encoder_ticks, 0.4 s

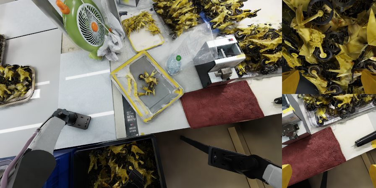R joints -12 77 97 -83 -5 -11, 280 -443 303, 47 -1 -88, 0 -100 1, 94. L joints -118 133 103 -66 0 -3, -192 30 5, 5 8 -100, -91 41 -1, 75. Camera 78 2 540, 24 13 -96, 23 -97 -7
1914,2928,3157,1107,1992,1928,94,709,3556,3220,1292,2050,2012,75

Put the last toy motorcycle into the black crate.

1914,2928,3157,1107,1992,1928,94,757,3442,3252,1207,2037,2088,76
